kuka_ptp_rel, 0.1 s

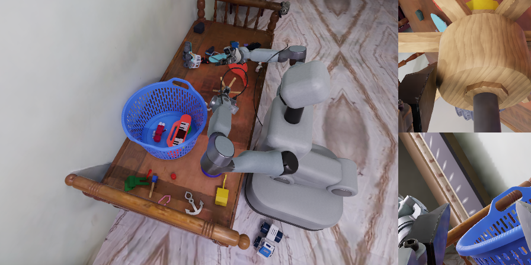R joints -110 6 65 87 111 -14 -79, 427 -336 336, 36 89 30, 84 -17 -51, 45. L joints 120 66 -94 -115 0 -6 10, 357 -229 231, 10 -84 -53, 32 53 -78, 57. Camera 241 638 1180, 16 -49 -86, -95 -31 0

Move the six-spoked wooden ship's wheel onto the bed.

R: GRIP(45.7)
L: PTP_REL {A1 -0.61, A2 1.32, A3 0.34, A4 -0.07, A5 1.12, A6 -0.19, A7 1.32}
L: GRIP(16.6)
